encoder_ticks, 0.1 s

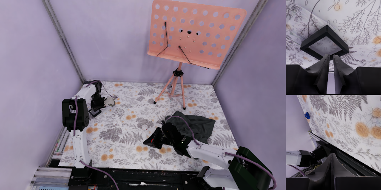R joints 46 76 31 5 -15 79, 181 5 109, 33 73 -60, -24 -54 -80, 0. L joints -2 129 105 -70 0 82, 422 372 49, -1 1 -100, -98 -20 1, 6. Camera -105 18 875, 64 2 -77, 4 -100 1
2570,2918,2399,2109,1877,2946,0,2026,3511,3245,1257,2042,2976,6

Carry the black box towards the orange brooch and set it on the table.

2570,2918,2405,2112,1877,2950,0,2042,3555,3327,1207,2045,2804,5
